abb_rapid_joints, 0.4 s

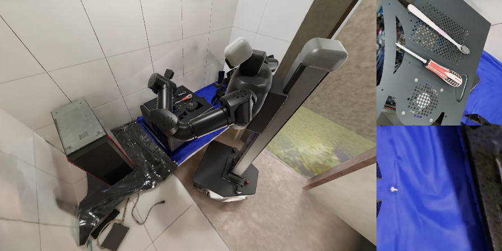R joints 54 -60 -21 -122 -21 29 34, 253 -362 47, 29 37 -88, 78 -62 0, 23. L joints -75 44 -65 -108 38 56 -56, 468 23 312, 0 -63 -78, -100 0 0, 92. Camera 15 706 944, 29 -58 -76, -89 -45 1
T_ROB_R: MoveAbsJ [54.4,-60.5,-21.4,-122.3,-20.9,28.8,34.1], vmax, fine, tool0;
T_ROB_R: g_MoveTo 22.9;
T_ROB_L: MoveAbsJ [-75.3,43.6,-65.3,-107.7,37.7,55.8,-55.6], vmax, fine, tool0;
T_ROB_L: g_MoveTo 92.1;

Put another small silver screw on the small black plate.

T_ROB_R: MoveAbsJ [49.4,-56.3,-17.1,-125.0,-25.3,37.7,25.9], vmax, fine, tool0;
T_ROB_R: g_MoveTo 21.9;
T_ROB_L: g_MoveTo 92.4;
